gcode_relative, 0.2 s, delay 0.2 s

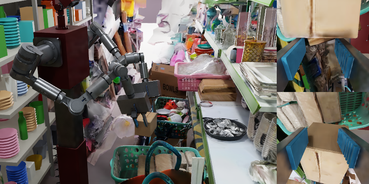R 452 -147 100, 24 22 -94, -97 6 -24, 41. L 460 7 100, 22 -25 -94, -97 5 -24, 41. Base. Camera 815 -1536 792, -25 91 -34, 96 26 0

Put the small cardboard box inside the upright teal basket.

T1 G91 G1 X0.0 Y0.0 Z0.0 A0.0 B0.0 C0.0 S40.2
T2 G91 G1 X0.2 Y0.0 Z-0.7 A0.0 B0.0 C0.0 S40.1
M100 (base) 0.0 -10.4 -0.2
